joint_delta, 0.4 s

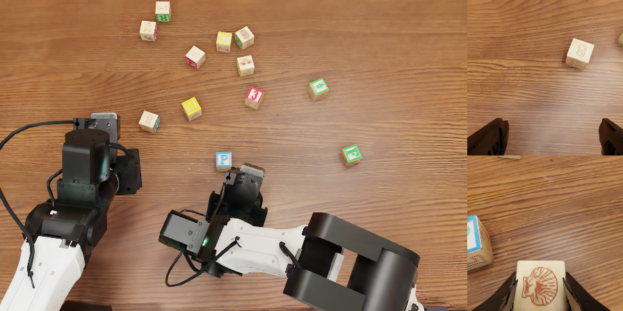R joints 66 115 57 -30 54 84, 258 -6 24, 75 -28 -59, -33 -94 3, 29. L joints -8 61 33 -21 -7 -7, 294 222 117, 65 1 -76, 1 -100 0, 58. Camera 33 25 893, 31 -1 -95, -2 -100 0

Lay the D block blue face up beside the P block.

R407387570418302344487 L500500500500500500501
